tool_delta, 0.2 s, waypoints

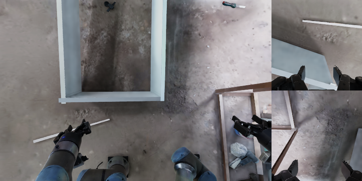R 498 578 -68, 0 88 47, -100 1 -2, 87. L -221 646 -105, -13 93 34, -93 0 -37, 60. Camera 993, 6 100 8, 100 -6 0

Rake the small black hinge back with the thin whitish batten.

L514567538491509473499
